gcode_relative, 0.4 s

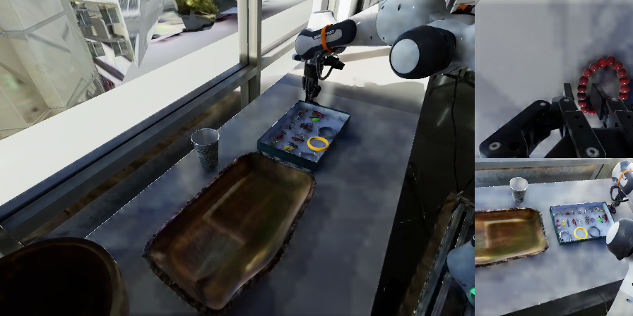R 694 -367 18, -1 0 -100, -82 57 1, 25. Camera 203 568 574, 54 -53 -66, -72 -69 -4

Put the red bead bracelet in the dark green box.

G91 G1 X-0.9 Y0.8 Z-1.1 A0.0 B0.0 C0.0 S25.2
